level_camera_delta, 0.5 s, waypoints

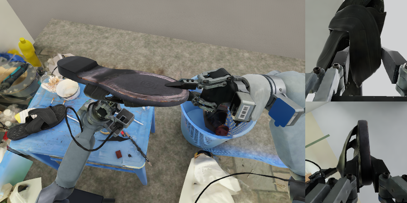R 32 302 205, -96 -24 -13, 17 -89 42, 15. L -60 356 242, 49 -86 -16, 53 15 83, 41. Camera 866, 0 86 51, 100 0 0

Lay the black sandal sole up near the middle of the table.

R531432450541501492485 L536424470541500492459
